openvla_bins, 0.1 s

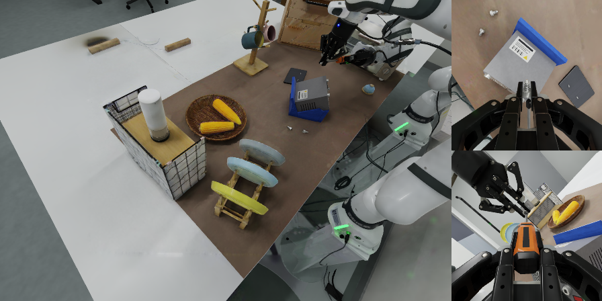R 534 -411 926, -88 25 -39, -43 -11 90, 25. L 414 -375 865, -17 57 80, -44 -77 46, 14. Camera 743, 8 -55 -83

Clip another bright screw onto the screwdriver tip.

128 128 128 128 128 128 1 128 128 128 128 128 128 0
